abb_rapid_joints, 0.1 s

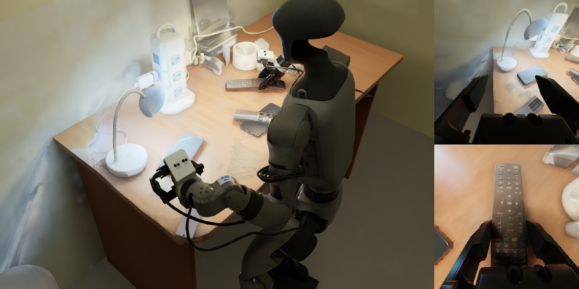R joints -32 -51 -8 61 4 2 65, 288 -355 22, 56 33 -76, 49 -87 -2, 52. L joints -1 28 61 -33 -12 56 -71, 231 273 170, 88 -39 -28, -38 -92 8, 82. Camera -218 807 898, 37 -63 -68, -86 -51 0
T_ROB_R: MoveAbsJ [-32.5,-50.6,-7.6,61.3,4.4,1.9,64.8], vmax, fine, tool0;
T_ROB_R: g_MoveTo 52.0;
T_ROB_L: MoveAbsJ [-1.5,27.9,60.8,-33.3,-11.8,55.8,-71.2], vmax, fine, tool0;
T_ROB_L: g_MoveTo 81.8;

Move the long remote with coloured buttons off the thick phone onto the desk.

T_ROB_R: MoveAbsJ [-33.7,-49.5,-6.9,65.0,3.4,-0.8,64.2], vmax, fine, tool0;
T_ROB_R: g_MoveTo 34.9;
